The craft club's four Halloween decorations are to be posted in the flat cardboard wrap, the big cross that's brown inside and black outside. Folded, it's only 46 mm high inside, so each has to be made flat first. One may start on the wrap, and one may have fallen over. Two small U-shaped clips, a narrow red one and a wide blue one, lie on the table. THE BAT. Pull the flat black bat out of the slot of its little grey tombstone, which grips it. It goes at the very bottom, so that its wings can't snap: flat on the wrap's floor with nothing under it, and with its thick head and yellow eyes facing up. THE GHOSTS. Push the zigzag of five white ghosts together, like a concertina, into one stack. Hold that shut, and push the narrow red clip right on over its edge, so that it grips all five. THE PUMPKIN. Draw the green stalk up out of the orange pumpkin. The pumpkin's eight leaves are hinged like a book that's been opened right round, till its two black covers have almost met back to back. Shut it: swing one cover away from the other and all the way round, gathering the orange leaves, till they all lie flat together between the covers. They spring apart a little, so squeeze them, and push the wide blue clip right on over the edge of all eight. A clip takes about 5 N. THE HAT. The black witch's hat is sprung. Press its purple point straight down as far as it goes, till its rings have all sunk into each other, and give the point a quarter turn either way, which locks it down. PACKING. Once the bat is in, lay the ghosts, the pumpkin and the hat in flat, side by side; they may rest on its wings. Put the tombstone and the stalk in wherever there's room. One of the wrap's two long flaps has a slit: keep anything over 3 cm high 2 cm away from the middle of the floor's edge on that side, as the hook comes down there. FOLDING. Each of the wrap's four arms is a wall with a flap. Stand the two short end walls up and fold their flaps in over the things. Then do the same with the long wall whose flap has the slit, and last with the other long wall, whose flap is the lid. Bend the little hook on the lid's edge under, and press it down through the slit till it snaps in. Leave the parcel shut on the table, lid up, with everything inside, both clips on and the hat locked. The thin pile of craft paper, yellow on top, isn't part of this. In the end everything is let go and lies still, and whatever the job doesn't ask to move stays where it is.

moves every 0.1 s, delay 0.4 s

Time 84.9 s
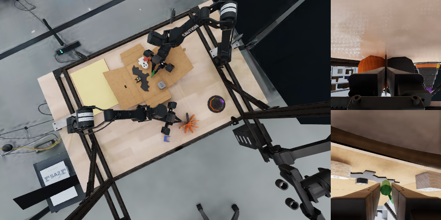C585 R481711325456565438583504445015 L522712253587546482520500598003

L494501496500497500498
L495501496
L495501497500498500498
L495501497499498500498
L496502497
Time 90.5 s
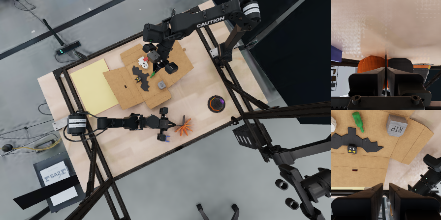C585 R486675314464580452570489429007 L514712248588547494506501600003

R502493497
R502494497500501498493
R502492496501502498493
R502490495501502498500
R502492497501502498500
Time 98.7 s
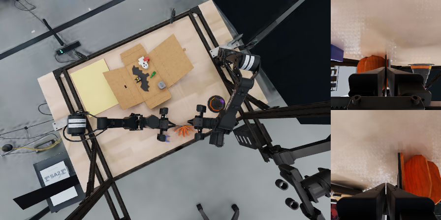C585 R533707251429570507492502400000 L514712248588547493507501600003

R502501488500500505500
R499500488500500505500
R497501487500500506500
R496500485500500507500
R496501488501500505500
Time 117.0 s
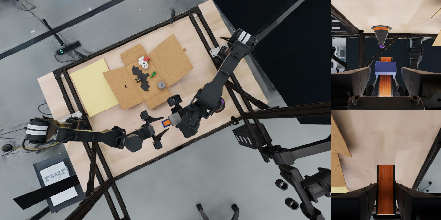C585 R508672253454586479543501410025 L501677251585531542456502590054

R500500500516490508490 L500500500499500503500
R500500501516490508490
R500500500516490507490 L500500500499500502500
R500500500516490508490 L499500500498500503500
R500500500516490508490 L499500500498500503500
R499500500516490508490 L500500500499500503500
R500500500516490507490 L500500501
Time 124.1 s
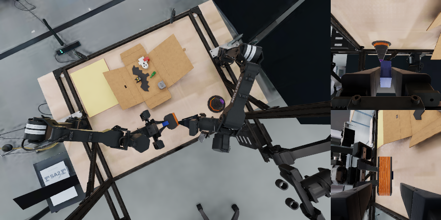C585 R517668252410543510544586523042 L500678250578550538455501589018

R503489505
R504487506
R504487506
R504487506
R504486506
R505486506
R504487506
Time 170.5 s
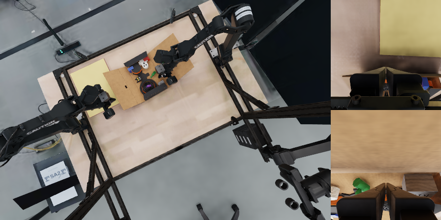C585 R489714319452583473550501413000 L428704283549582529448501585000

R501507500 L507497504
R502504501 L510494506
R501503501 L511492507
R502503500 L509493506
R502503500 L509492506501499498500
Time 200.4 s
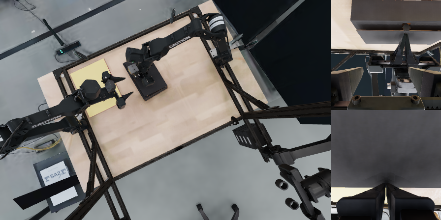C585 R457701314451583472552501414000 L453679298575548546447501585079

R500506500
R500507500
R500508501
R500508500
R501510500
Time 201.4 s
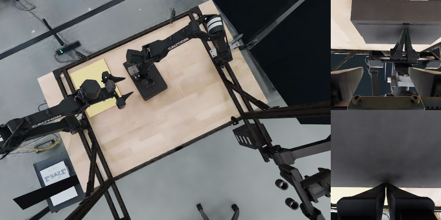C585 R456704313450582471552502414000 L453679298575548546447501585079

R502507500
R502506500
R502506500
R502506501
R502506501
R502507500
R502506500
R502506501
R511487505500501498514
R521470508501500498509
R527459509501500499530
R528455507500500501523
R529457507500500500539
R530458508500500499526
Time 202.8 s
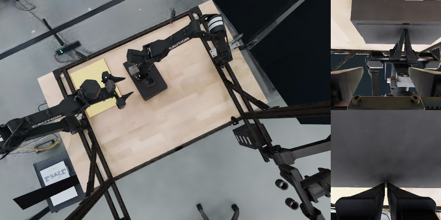C585 R460700315453583472551500414010 L453679298575548546447501585079

R530457507500500499538
R530457507500500500526
R518474504500500500515
R505492502
hold
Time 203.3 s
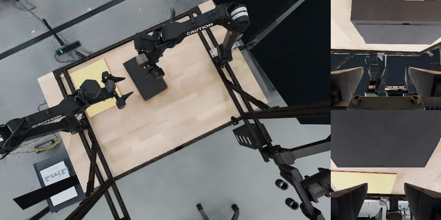C585 R474677318452583472551501414064 L453679298575548546447501585079

hold
hold
hold
hold
hold
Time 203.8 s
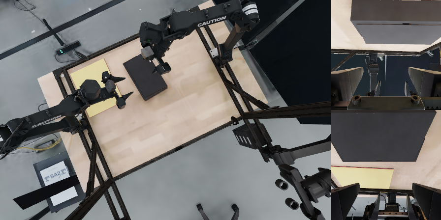C585 R478670319452583472551501414079 L453679298575548546447501585079

hold
hold
hold
hold
hold
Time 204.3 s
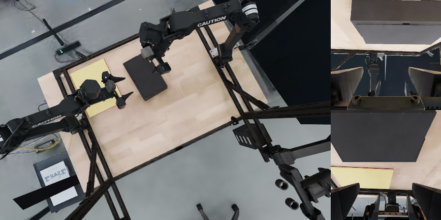C585 R478670319452583472551501414079 L453679298575548546447501585079

hold
hold
hold
hold
hold
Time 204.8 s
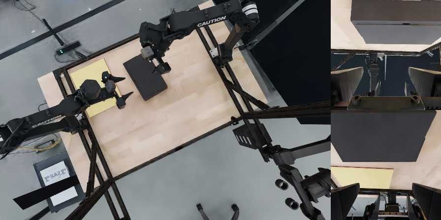C585 R478670319452583472551501414079 L453679298575548546447501585079

done
